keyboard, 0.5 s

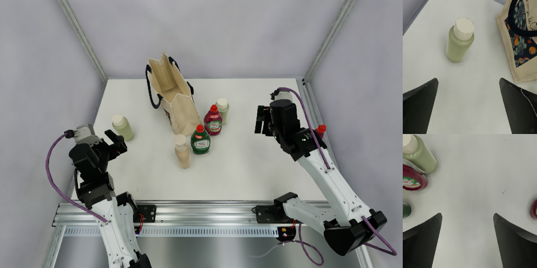R 238 685 457, 1 56 83, 100 3 -3, 71. L -347 709 395, -18 29 94, 92 -28 26, 85. Camera 938, -1 86 52, 100 1 0

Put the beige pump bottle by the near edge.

R> a58 f4 s15 k2 q6 l1 L> a10 f11 w24 k6 e8 j2
